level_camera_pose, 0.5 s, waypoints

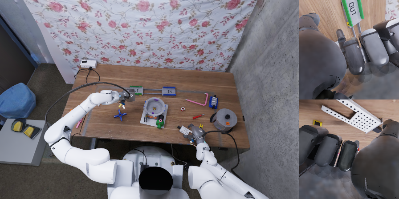R 304 1199 435, -24 96 16, -54 1 -84, 64, tips -66 -128 230, -65 -207 232, -21 -142 134, -1 -145 130, 17 -145 120. L -144 1099 649, -40 75 53, 84 6 54, 41, tips -80 142 217, -79 194 217, -35 150 115, -15 151 116, 7 157 113. Camera 1264, 2 86 51, 100 -2 0
R576800359476596516446501416064t500500500i500500500m500500500r500500500l500500500 L464775412460575553584506554041t500500500i500500500m500500500r500500500l500500500

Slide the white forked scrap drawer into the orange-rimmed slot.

R576800359476596516446501416065 L462773414459578547580505560044i500499500
